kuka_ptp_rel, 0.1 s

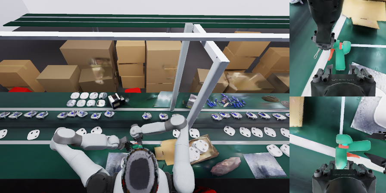R joints 26 82 -86 98 -17 14 -67, 404 32 90, 15 -4 -99, -28 95 -8, 32. L joints 139 36 -62 -123 -76 18 -1, 339 83 88, 17 -50 -85, -94 -33 0, 46. Camera -93 -10 1314, 66 -1 -75, -1 -100 1

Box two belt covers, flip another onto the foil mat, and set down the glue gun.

R: GRIP(0.0)
L: PTP_REL {A1 -0.08, A2 0.07, A3 -0.01, A4 0.05, A5 -0.09, A6 0.12, A7 0.15}
L: GRIP(2.0)
